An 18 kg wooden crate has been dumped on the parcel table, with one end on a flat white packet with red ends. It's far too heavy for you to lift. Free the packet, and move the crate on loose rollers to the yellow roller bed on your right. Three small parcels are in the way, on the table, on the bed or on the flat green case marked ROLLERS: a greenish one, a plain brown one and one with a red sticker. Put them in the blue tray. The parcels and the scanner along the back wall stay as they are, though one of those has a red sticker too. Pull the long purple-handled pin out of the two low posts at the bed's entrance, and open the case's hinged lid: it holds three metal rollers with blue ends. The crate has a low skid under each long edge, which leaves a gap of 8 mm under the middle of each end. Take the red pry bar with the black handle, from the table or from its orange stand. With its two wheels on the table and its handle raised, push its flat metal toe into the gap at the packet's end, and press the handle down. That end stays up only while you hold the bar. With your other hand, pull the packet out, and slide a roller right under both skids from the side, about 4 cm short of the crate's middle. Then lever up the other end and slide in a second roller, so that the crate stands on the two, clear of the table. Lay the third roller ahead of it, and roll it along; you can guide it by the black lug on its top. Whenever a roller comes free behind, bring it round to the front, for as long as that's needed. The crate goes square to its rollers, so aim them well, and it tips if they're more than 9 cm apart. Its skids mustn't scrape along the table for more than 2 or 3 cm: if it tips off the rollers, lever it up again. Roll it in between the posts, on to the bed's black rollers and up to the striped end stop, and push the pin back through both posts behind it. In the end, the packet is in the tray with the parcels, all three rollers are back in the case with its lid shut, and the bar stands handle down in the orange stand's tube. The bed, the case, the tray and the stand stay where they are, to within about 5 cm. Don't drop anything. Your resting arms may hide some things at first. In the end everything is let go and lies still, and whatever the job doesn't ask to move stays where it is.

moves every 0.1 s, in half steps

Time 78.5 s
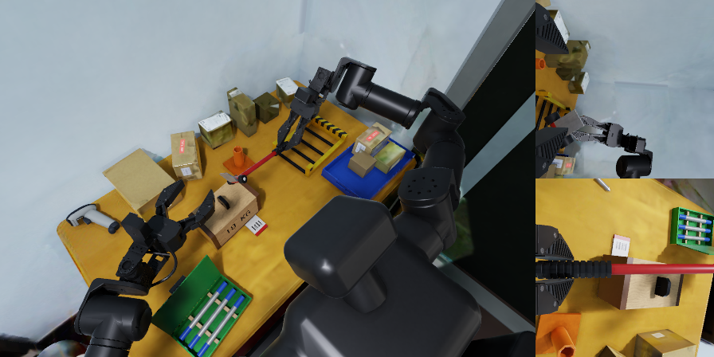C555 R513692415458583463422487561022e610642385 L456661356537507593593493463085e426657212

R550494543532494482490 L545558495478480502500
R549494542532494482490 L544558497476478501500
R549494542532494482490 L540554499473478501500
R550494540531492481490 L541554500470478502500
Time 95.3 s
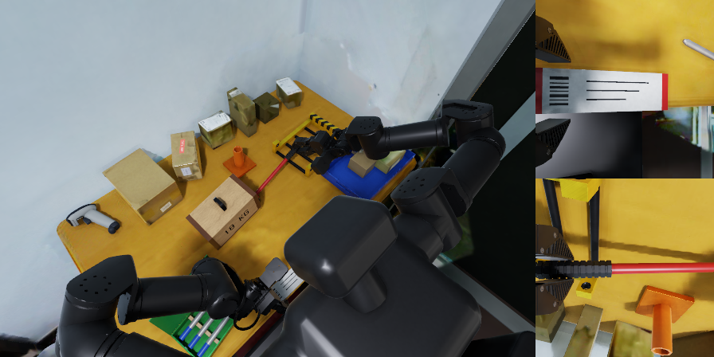C555 R527725441447570547436430531022e628634374 L506745306528593525567500426067e425629269

R522526495495502493490 L500486500
R522528495495502493490 L500470500
R522528495495504493490 L500444500
R523526493495504493490 L501426498
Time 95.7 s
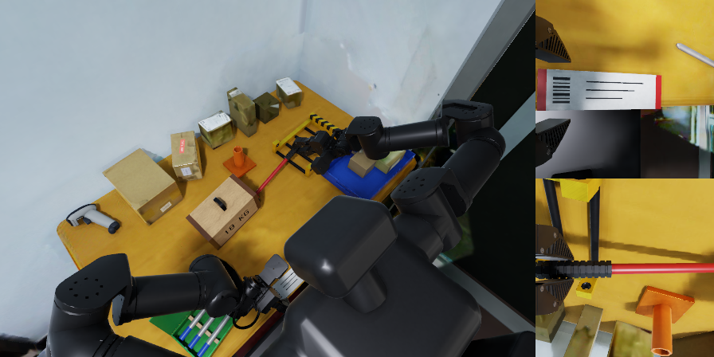C555 R527725441447570547435430531022e628634374 L506738306527593524568499427067e424625265

R523526493494504495490 L494442498506494489460
R522526495494502495490 L484464495513486480460e461520379
R522526495494502495490 L477486481512478476469e461548351
R522526495495504493490 L480494477510476472488
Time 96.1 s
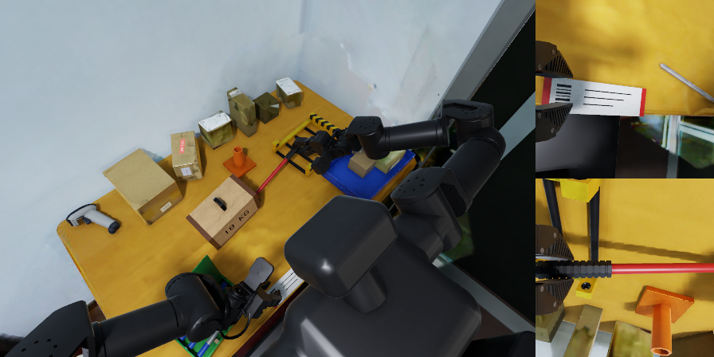C555 R527725441446570547436430531022e628634374 L501730306536586537575496434029e419627243

R522526495495504493490 L482496478511476470500
R522526495495504493490 L481496479511476470500
R522526495495502493490 L481496479511476470500
R522526495495502493490 L475498483511474473500
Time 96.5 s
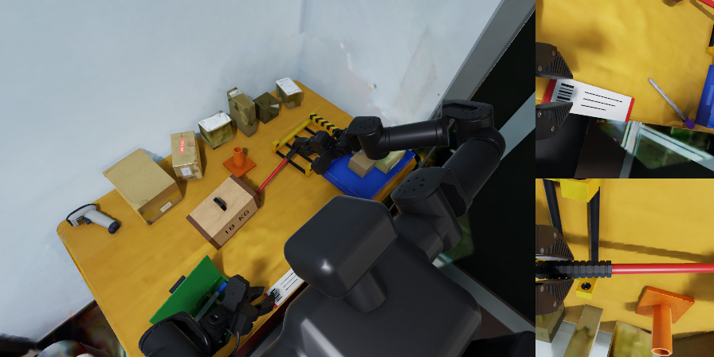C555 R527725441447570547435430531022e628634374 L497729302546572552583485447028e423637211

R522526495495504493490 L473498483510474475500
R522526495494504495490 L470498483510476475500
R522526495494504495490 L463498483508480483500
R522526495495504493490 L458500482503482493500
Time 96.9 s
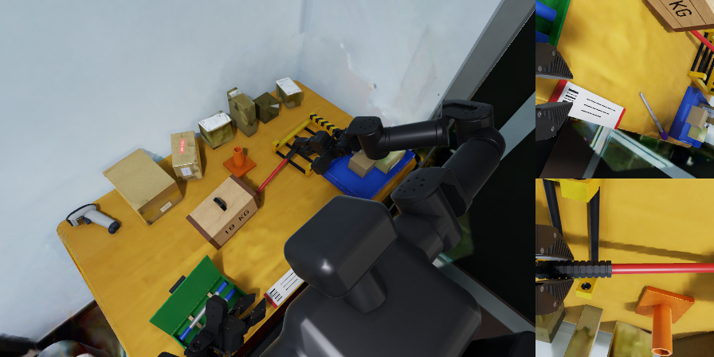C555 R527725441447570547435430531022e628634374 L491729298547562563588475459028e440648186

R522526495495502493490 L451496481499484502500e567506439
R522526495495502493490 L449498474497488507500e551488456
R522526495494504495490 L444498468493494515500
R522526495494504495490 L441500465487494520500
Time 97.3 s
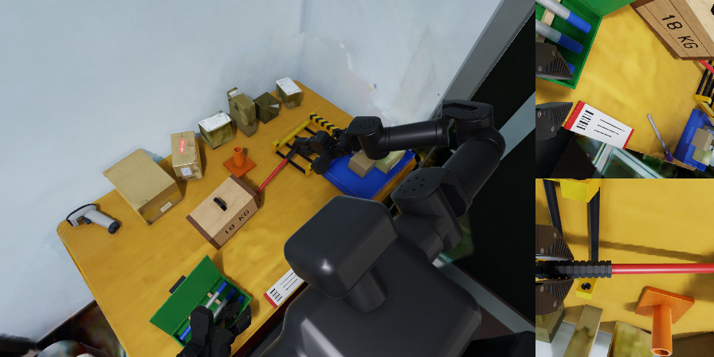C555 R527725441447570547435430531022e628634374 L479729292537568563592480467028e452648175

R522526495495504493490 L438496468487494523500
R522526495495504493490 L441496468490496522500
R522526495495502493490 L441498468488500521500e513476487
R522526495495502493490 L443500469487502520500e501474496
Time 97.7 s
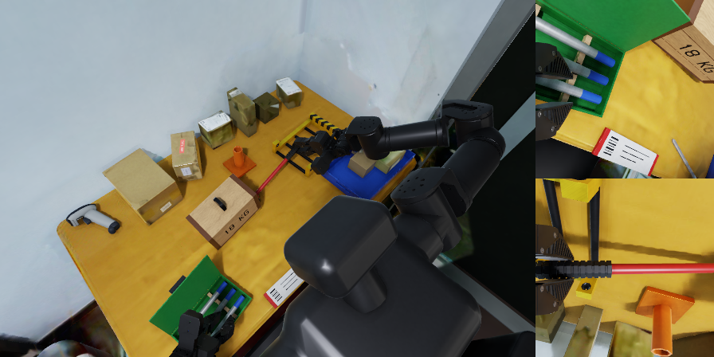C555 R527725441447570547435430531022e628634374 L466729286524578557595492470028e457644172

R522526495494504495490 L445500469487508520500
R522526495494504495490 L448502469485514519500
R522526495495504493490 L449502471483520515500
R522526495495502493490 L453504475483522512500
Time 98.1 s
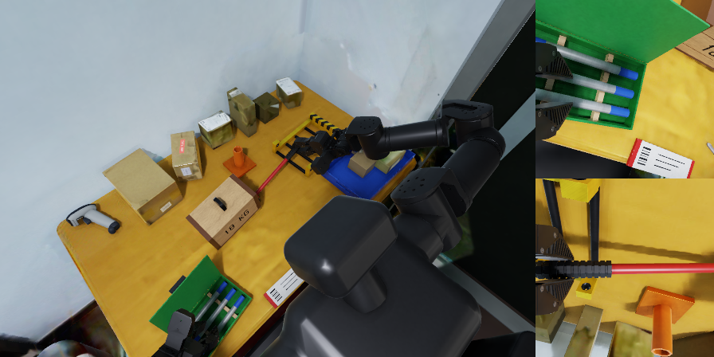C555 R527725441447570547435430531022e628634374 L456729279521587545591499459028e454642173

R522526495495502493490 L466504485490514510500
R522526495494504495490 L477502487492514507500
R522526495494504495490 L477504484489516504500
R522526495495504493490 L476504488491514505500e473486517
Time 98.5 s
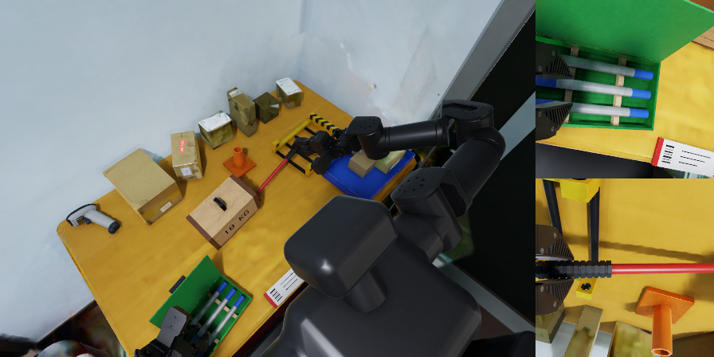C555 R527725441447570547435430531022e628634374 L450730277521591537586501450028e449640176

R522524495495504493490 L480504489493512505500e479486514
R522524495495502493490 L489502491493508502500
R522526495495502493490 L489502491493506502500
R522526495494504495490 L488502493495508503500
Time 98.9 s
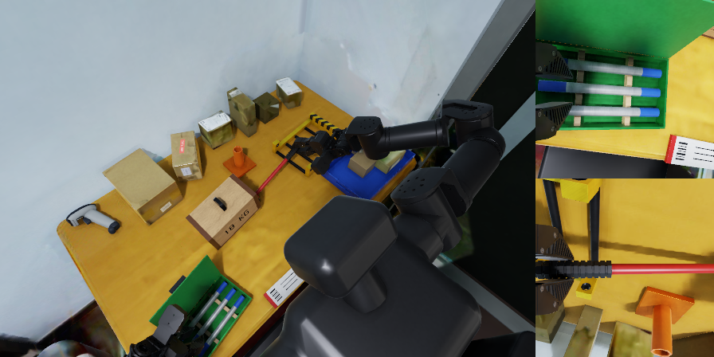C555 R527725441447570547435430531022e628634374 L448730275521593531583500444028e446638178

R522526495494504495490 L488504493496508502500
R522524495495504493490 L489502494496508502500
R522524495495502493490 L488502493495506503500
R521526494495502493490 L494502495
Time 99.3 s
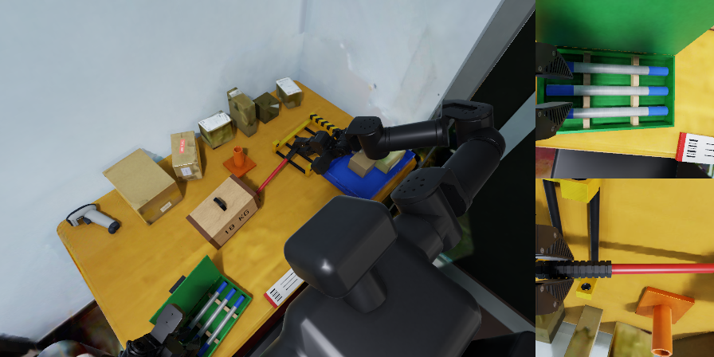C555 R527725441447570547435430531022e628634374 L445730274521594528580500440028e445638180

R522526495495504493490 L498502496
R522524495495504493490
R522524495494502495490
R521526494494502495490
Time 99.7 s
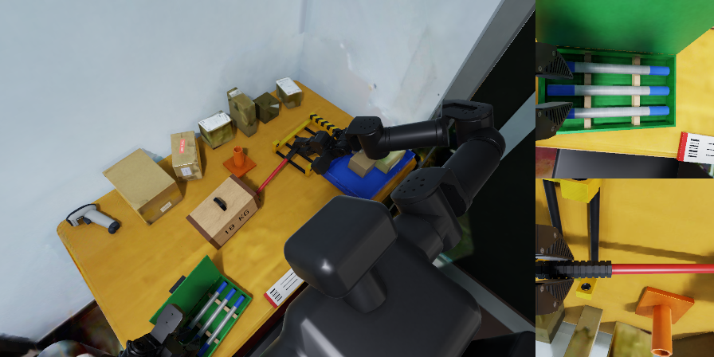C555 R527725441447570547435430531022e628634374 L445731274521594528580500440028e445638180

R522526495495504493490
R522524495495504493490
R522524495495504493490
R521526494494502495490
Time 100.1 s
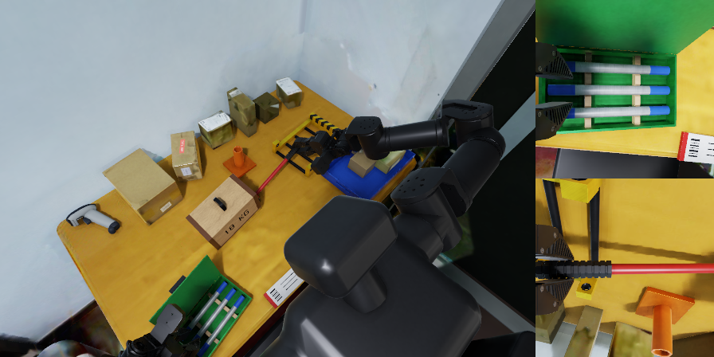C555 R527725441447570547435430531022e628634374 L445731274521594527580500440028e445638180

R521526494494502495490
R522524495495504493490
R522524495495504493490
R521524494495502493490
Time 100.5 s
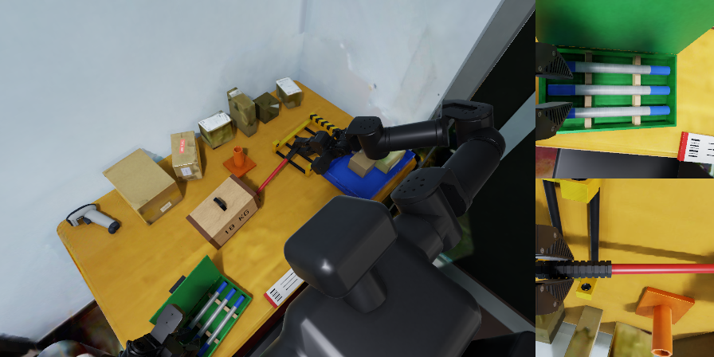C555 R527725441447570547435430531022e628634374 L445731274521594527580500440028e445638180

R521524494494502495490
R522524495494502495490
R522524495495504493490
R521524494495504493490
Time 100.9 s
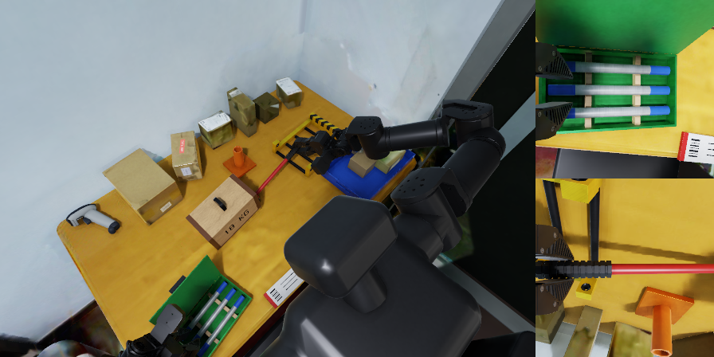C555 R527725441447570547435430531022e628634374 L445731274521594527580500440028e445638180

R521524494495504493490
R522526495495502493490
R522526495494502495490
R522524495494504495490
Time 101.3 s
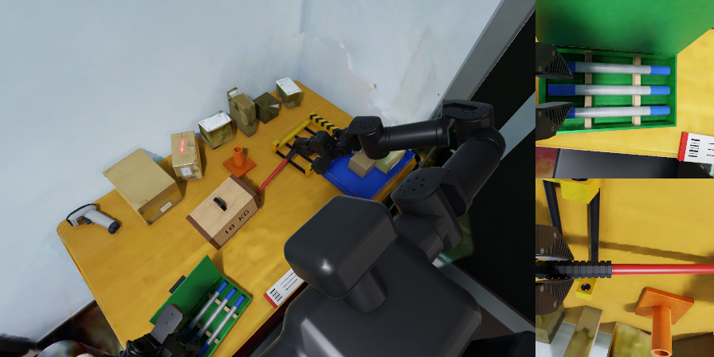C555 R527725441447571547435430531022e628634374 L445731274521594527580500440028e445638180

R521524494495504493490
R521524494495504493490
R519524495497502495490
R521524496497502495490
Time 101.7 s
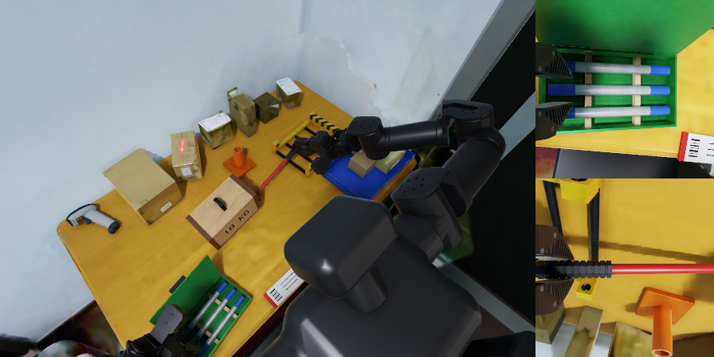C555 R527725441447570547435430531022e628634374 L445731274521594527580500440028e445638180

R521524496494502495490
R521524494494502495490
R521524494495504493490
R519524495495504493490
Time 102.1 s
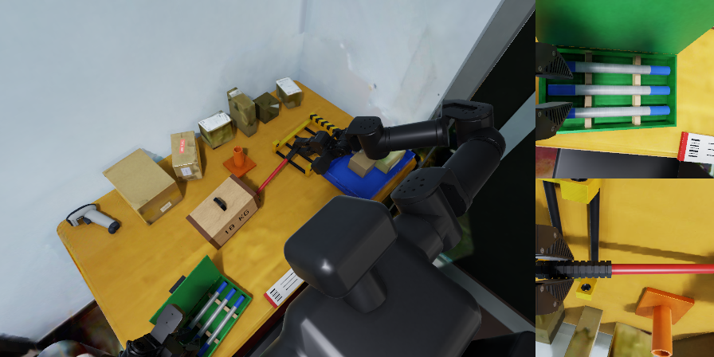C555 R527725441447571547435431531022e628634374 L445731274521594527580500440028e445638180

R519524495495502493490
R521524496494502495490
R521524496495504496490
R519524495497504495490
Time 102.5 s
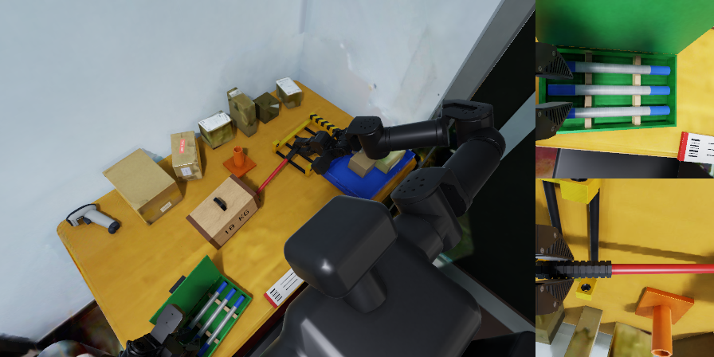C555 R527725441447571547435430531022e628634374 L445731274521594527580500440028e445638180

R521524494495502493490
R519524495495502493490
R521524496495502493490 L500514500
R521524494495504493490 L500528500
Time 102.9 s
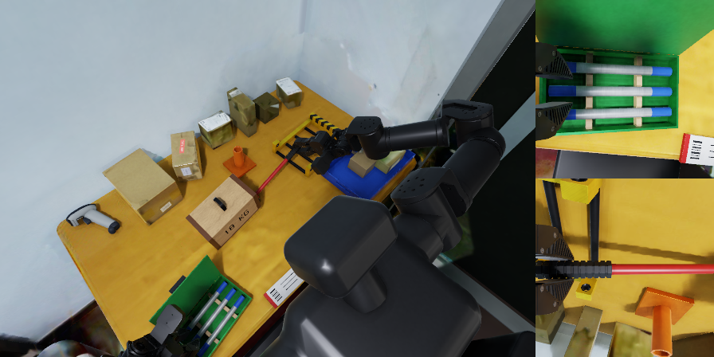C555 R527725441447571547435430531022e628634374 L445732274520594527580500440028e444638180

R519524495495504493490 L503536500
R519524495494502495490 L503532500
R519524495494502495490 L503526500
R521524496497504495490 L502522501
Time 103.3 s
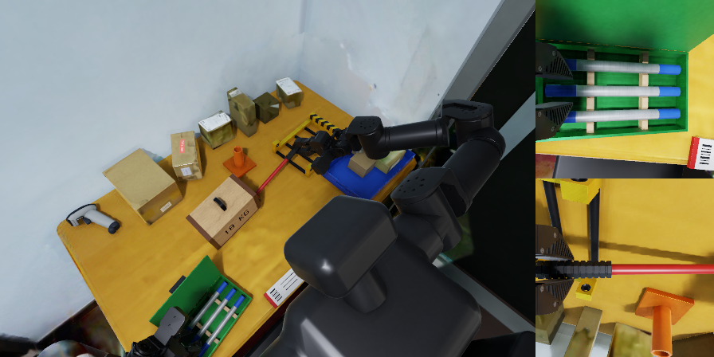C555 R527725441447571547435431531022e628634374 L445738273520594527580500440028e442639182

R521524494497504495490 L502518501
R521524494495502493490 L502516501
R519524495494502495490 L503514503
R519524495494502495490 L504508501
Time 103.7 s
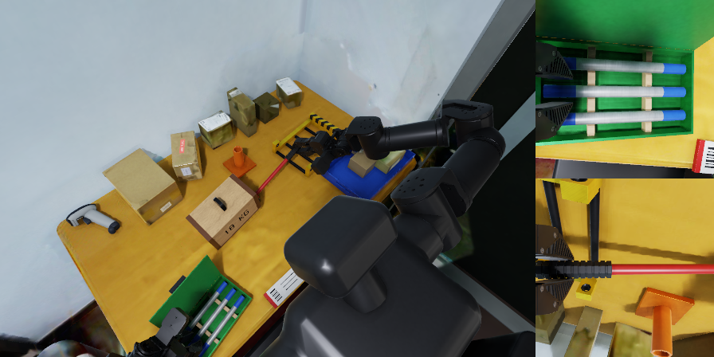C555 R527725441447571547435431531022e628634374 L445741273520594527580500440028e441640183

R521522494495504493490 L504508501
R521522494495504493490 L502512501
R519524495495502496490 L502512501
R519524495495502496490 L502506501500500500472
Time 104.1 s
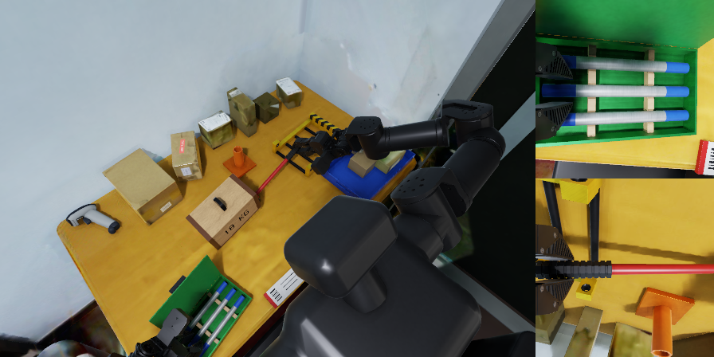C555 R527725441447570547435430531022e628634374 L445743273520594527580500440023e440640184

R519524495495502493490 L502502501500500500472
R519524495495504493490 L502500501500500500482
R519522495495504493490 L503500503500500500485
R521522494495502493490 L502500501500500500485
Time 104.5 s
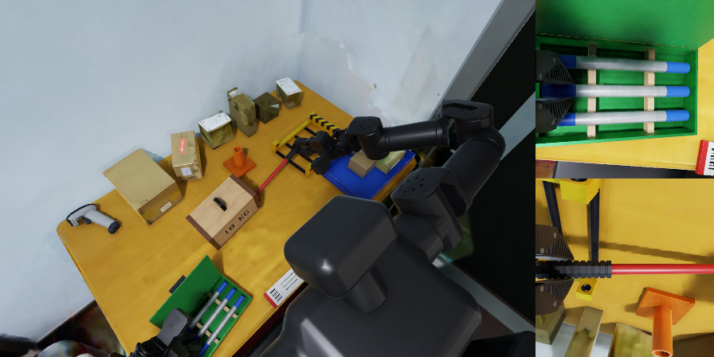C555 R527725441447571547435431531022e628634374 L445743273520594527580500440016e440640184

R519524495494502495490 L502500501501500498485
R519524495495502496490
R519522495497504495490
R519522495495504493490
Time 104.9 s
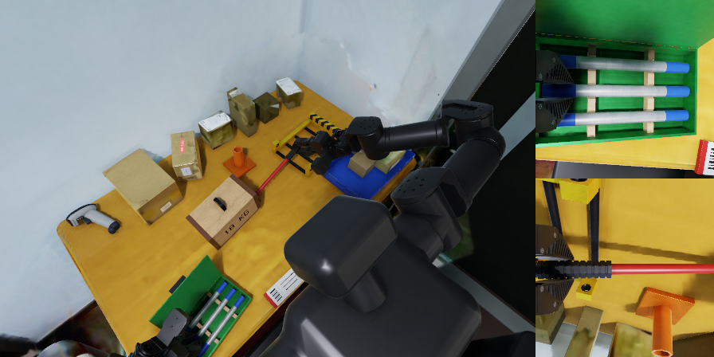C555 R527725441447570547435430531022e628634374 L445743273521594527580500440016e440640184

R519524495495502493490
R519524495494502495490
R519524495494502495490
R519522495497502495490
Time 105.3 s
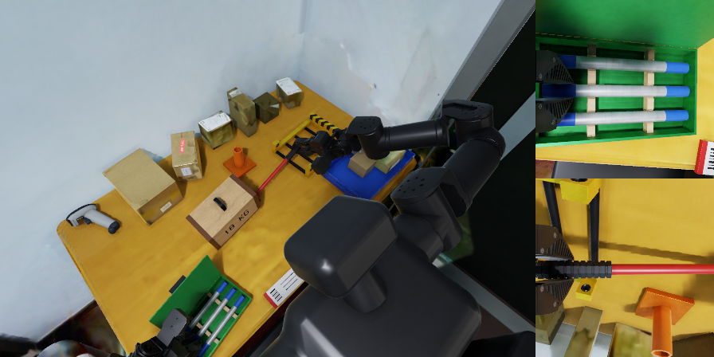C555 R527725441447571547435431531022e628634374 L445743273521594527580500440016e440640184

R519522495497504495490
R519522495497504495490
R519524495494502495490
R519524495494502495490
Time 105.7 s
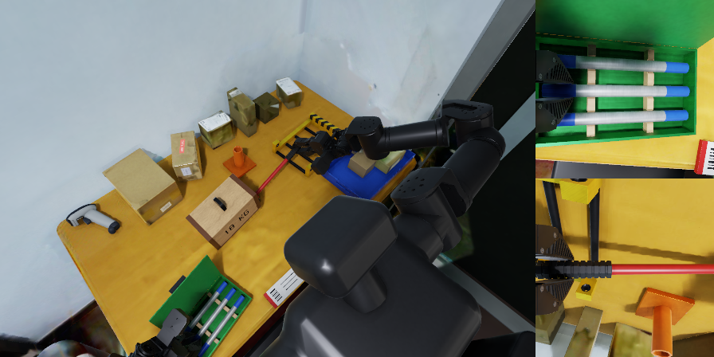C555 R527725441447571547435431531022e628634374 L445743273521594527580500440016e440640184

R521522496495502493490
R519522495497504495490
R519522495497504495490
R519522495495502493490
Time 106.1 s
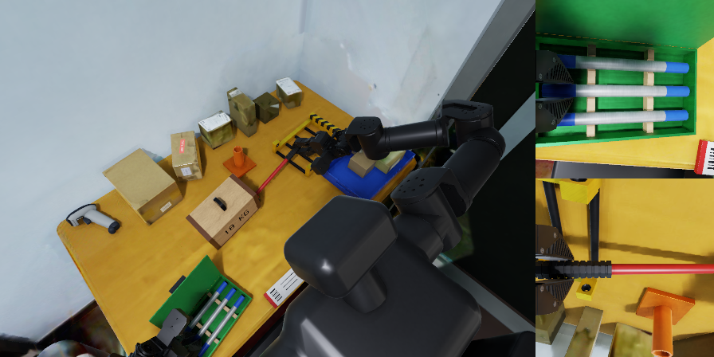C555 R527725441447571547435431531022e628634374 L445743273521594527580500440016e440640184

R519522495494502495490
R519522495495502496490
R519522495497502495490
R519524495495502493490
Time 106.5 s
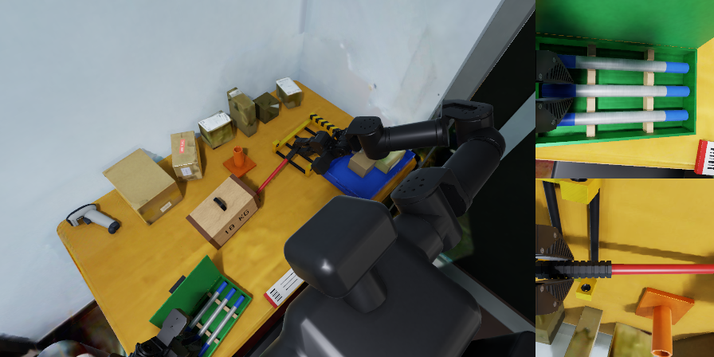C555 R527725441447571547435430531022e628634374 L445743273521594527580500440016e440640184

R519522495495504493490
R519522495495504493490 L500484500
R519522495495502496490 L500470500
R519522495495502496490 L507454513
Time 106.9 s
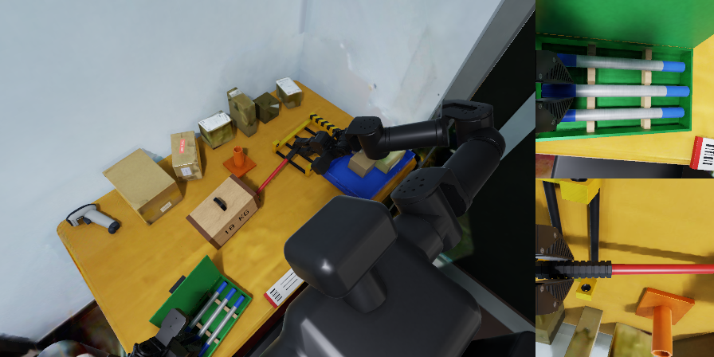C555 R527725441447571547435430531022e628634374 L446739273521594527581499441016e441639183

R519524495495502493490 L515444523
R519524495495504493490 L533462539503498500490
R519522495495504493490 L542486549503494500490
R519522495495502493490 L550496553503496500490
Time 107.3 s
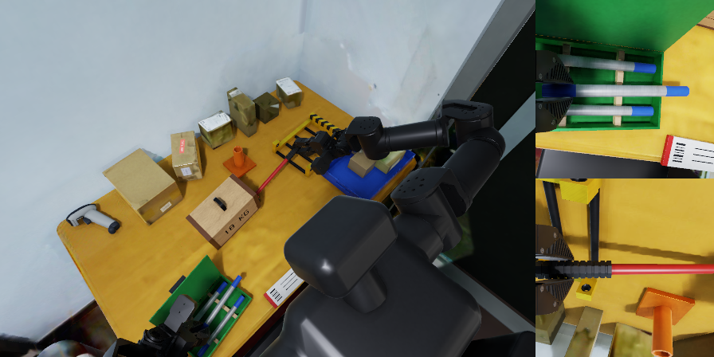C555 R527725441447571547435431531022e628634374 L453734281521593529583498444016e437640187

R519522495495502496490 L551496551501496498490
R519522495495502496490 L550496550501496498490
R519524495495502493490 L547496550503496500490
R519522495495502493490 L548496549503492500490
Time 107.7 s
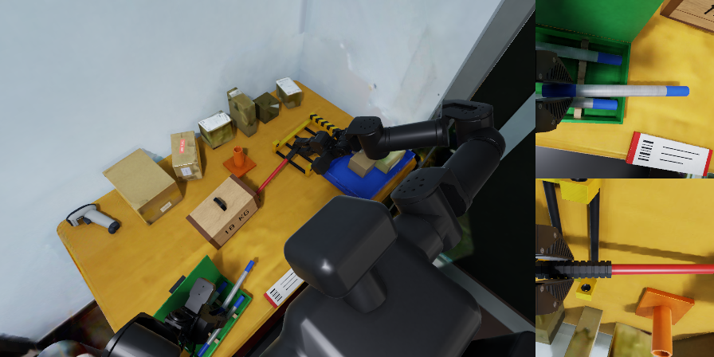C555 R527725441447571547435431531022e628634374 L465733291522593531586497449016e428641199

R519522495495504493490 L545496549503490500490
R519522495497504495490 L545496549501486498490
R519522495495502496490 L546498548501480498490
R519524495494502495490 L548498549503476500490e482534560
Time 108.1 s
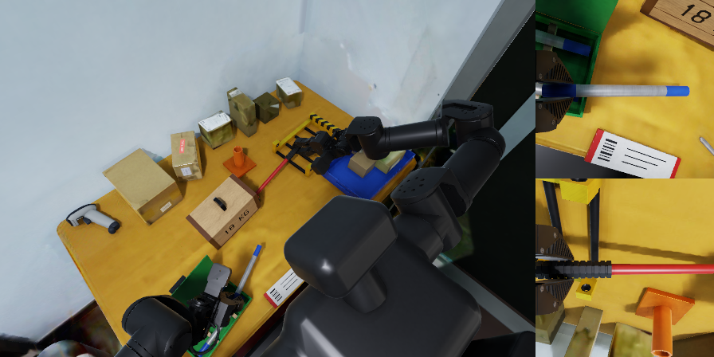C555 R527725441447571547435430531022e628634374 L475733301518592535592496461016e422642214

R519524495495502493490 L550500546503472497490e489544555
R519522495495504493490 L558500546502470494490
R519522495495504493490 L556500545503470497490
R519522495495502496490 L556500545503470497490
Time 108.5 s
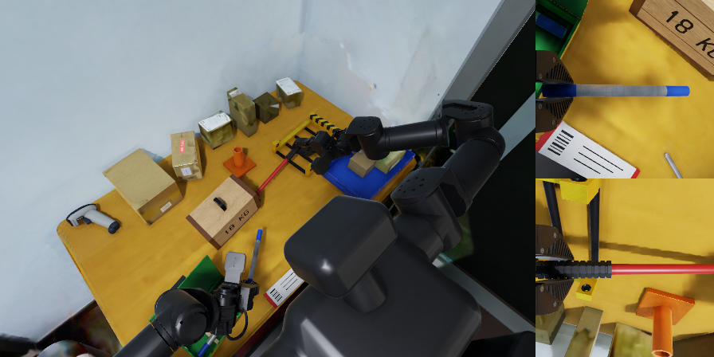C555 R527725441447571547435431531022e628634374 L486732311511591540599495484016e420651226

R519522495495502496490 L560502540501470496490
R519524495495502493490 L560502540501470496490
R519524495495504493490 L560502540501470496490e524574563
R519522495495504493490 L560502540502470494490e535580562
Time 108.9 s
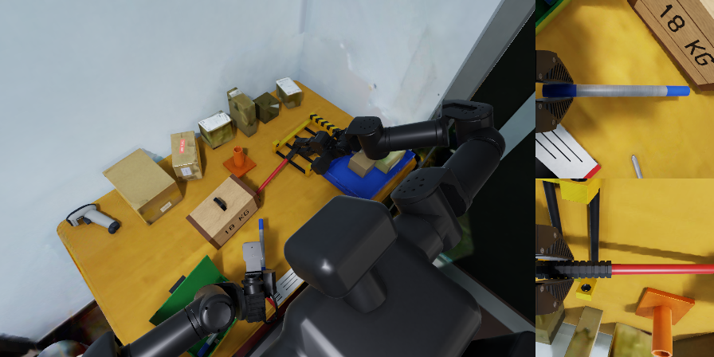C555 R527725441447571547435431531022e628634374 L497732320503590543599493507016e424663241

R521522494495502493490 L563500543503468493490
R519522495494502495490 L556504542501468493490
R519522495495502496490 L555510540500468490490
R519522495497502495490 L547516540503466490490
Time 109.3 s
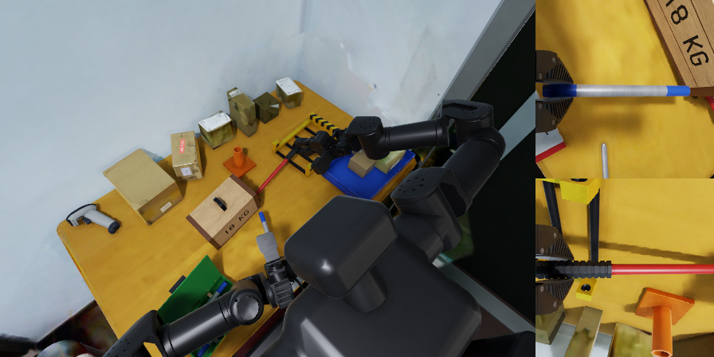C555 R527725441447571547435431531022e628634374 L507733329497590544594487532016e433678252

R519522495495504493490 L547522538501468486490
R519522495495504493490 L541530535500468484490
R519522495494502495490 L534530535501468486490
R519522495495502496490 L523520519500480490490
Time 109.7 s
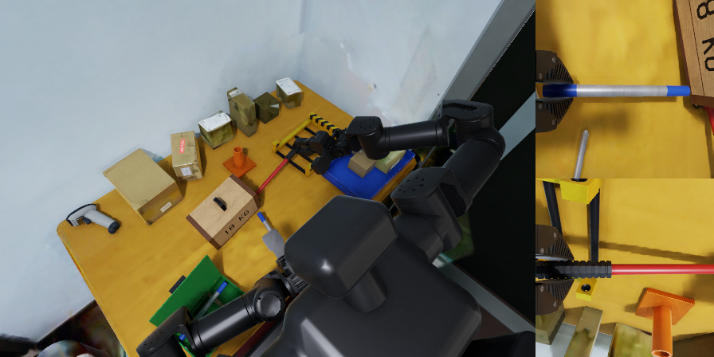C555 R527725441447571547435431531022e628634374 L515739335496590544583478551016e445689257

R519522495497502495490 L519516515499484492490
R519524495497504495490 L514516521502480491490e527518514
R519524495495504493490 L518516519502482491490e527516514
R521524494494502495490 L514514514502488494490
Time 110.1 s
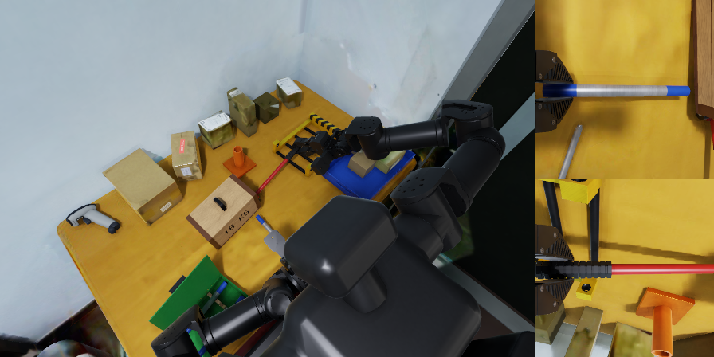C555 R527725441447571547435431531022e628634374 L518742339496590544574473561016e450693258

R521522494494502495490 L511508512501492496490
R519522495495502493490 L508506509500494497490
R519522495495504493490 L507504511503492497490
R519522495497504495490 L507506511503492497490
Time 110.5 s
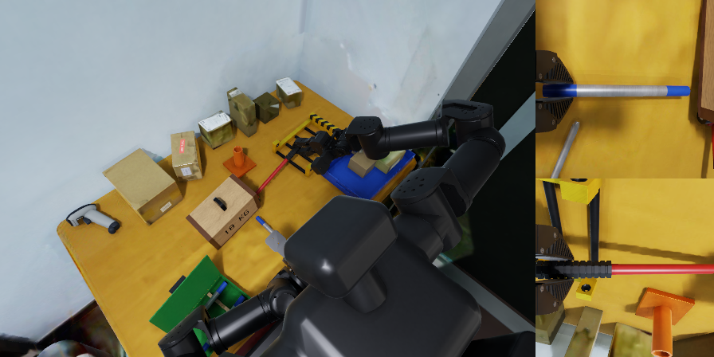C555 R527725441447571547435431531022e628634374 L520744340496590544570471565016e453695259

R519522495495502496490 L510506510501492496490
R519524495494502495490 L508504512501492496490
R519524495495502493490 L505502509503494497490
R519522495495504493490 L502500507e501498508
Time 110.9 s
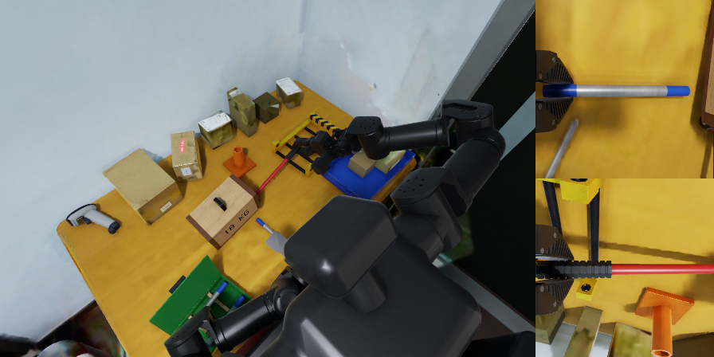C555 R527725441447571547435431531022e628634374 L521745341496590544566470568016e456696259

R519522495495504493490 L501498506e498496512
R519522495497502495490 L501496506
R519524495495502496490 L501496506
R519524495494502495490 L502498504
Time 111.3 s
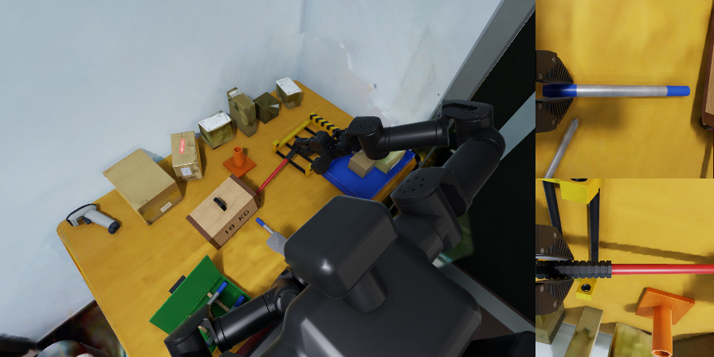C555 R527725441447570547435430531022e628634374 L521745341496590544566469568016e455696260

R521522494495502493490 L501498506
R521522494495504493490 L501496506
R519522495495504493490 L501496506
R519524495494502495490 L502496504
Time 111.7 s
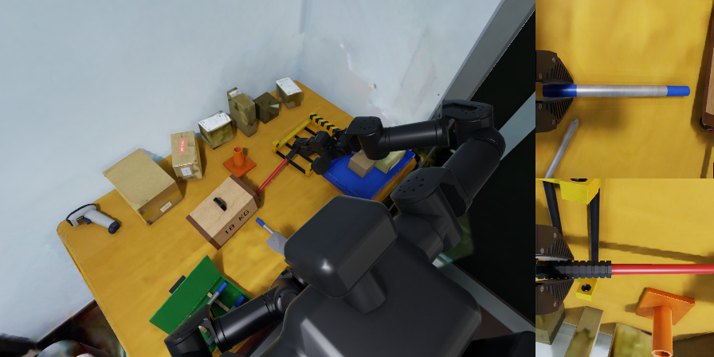C555 R527725441447571547435431531022e628634374 L521745341496590544566469568016e455696260

R519524495494502495490 L502496504
R519522495497504495490 L499496504
R519522495497504495490 L499496504
R519522495495502493490 L499496504
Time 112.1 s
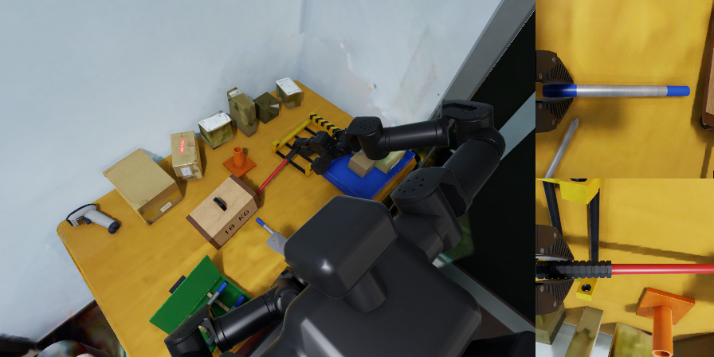C555 R527725441447571547435431531022e628634374 L521745341496590544566469568016e455696260

R519524495494502495490 L499496504
R519524495495502496490 L499496504
R519522495497502495490 L500496503
R519522495495502493490
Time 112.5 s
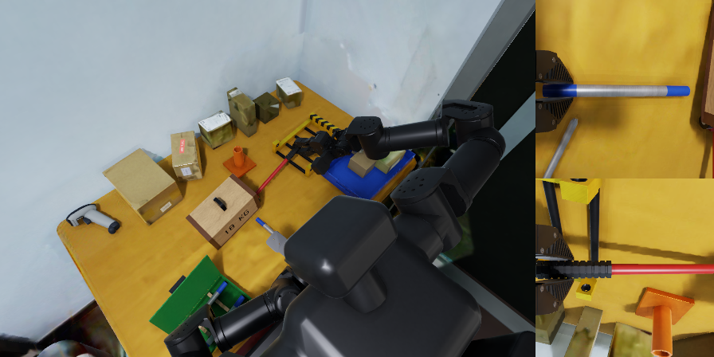C555 R527725441447571547435431531022e628634374 L521745342496590544566469568016e455696260

R519522495495502493490
R519522495495504493490
R519522495497504495490
R519522495495502496490
R519524495494502495490
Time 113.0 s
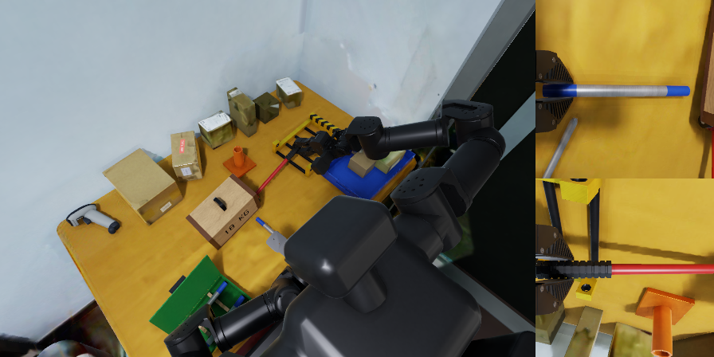C555 R527725441447571547435430531022e628634374 L521745342496590544566469568016e455696260

R519524495495502493490
R519522495495504493490
R519522495495504493490
R519522495495502496490
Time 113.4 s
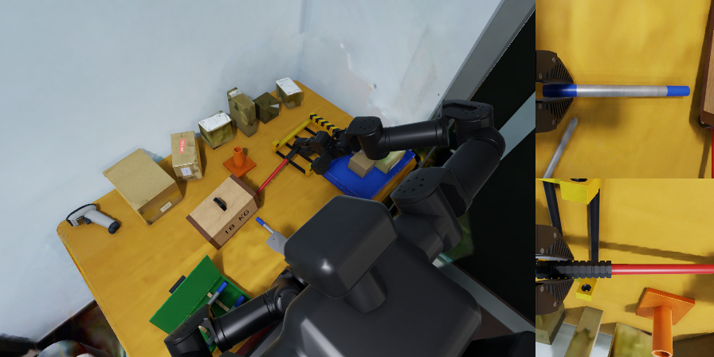C555 R527725441447571547435431531022e628634374 L521745342496590544566469568016e455696260

R519522495495502496490
R519524495495502493490
R519524495495502493490
R519522495495504493490
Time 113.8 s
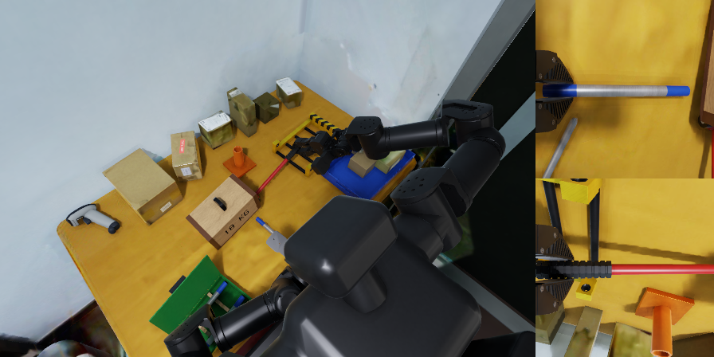C555 R527725441447571547435431531022e628634374 L521745342496590544566469568016e455696260

R519522495495504493490 L492500509497500500490
R519522495495502496490 L485500516496502499490
R519522495495502496490 L466500529495500503490
R519524495495502493490 L456502536492498507490
